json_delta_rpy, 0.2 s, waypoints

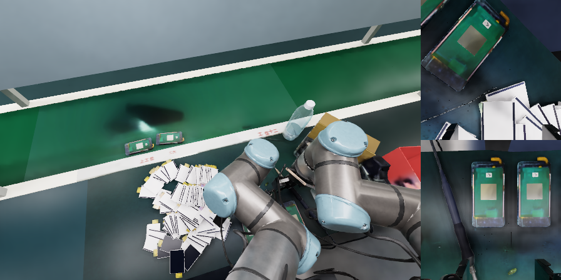R 338 -271 110, 0 0 -100, 2 100 0, 72. L 318 -53 53, -21 29 -93, -55 75 36, 87. Camera 224 23 735, 48 -13 -87, -26 -97 0

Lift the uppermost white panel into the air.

{"right": {"position": {"x": 0.2, "y": 0.1, "z": 0.2}, "rotation": {"roll": -0.1, "pitch": 0.0, "yaw": 0.0}, "grip": 0.81}, "left": {"position": {"x": -12.5, "y": -6.4, "z": -15.7}, "rotation": {"roll": 2.1, "pitch": 0.3, "yaw": 1.5}}}
